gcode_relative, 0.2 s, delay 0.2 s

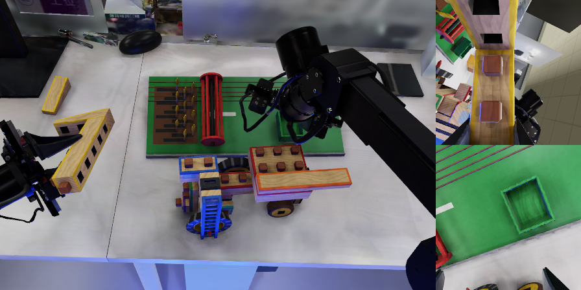R 466 -116 150, 47 7 -88, -22 -96 -19, 71. L 328 223 189, 70 -72 -6, 33 24 91, 31. Camera -1 -2 701, 57 1 -82, 8 -100 4

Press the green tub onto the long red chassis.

T1 G91 G1 X9.7 Y-13.8 Z-20.7 A-3.9 B-1.4 C5.7 S72.3
T2 G91 G1 X0.2 Y-0.1 Z-0.3 A0.0 B0.0 C0.0 S0.0
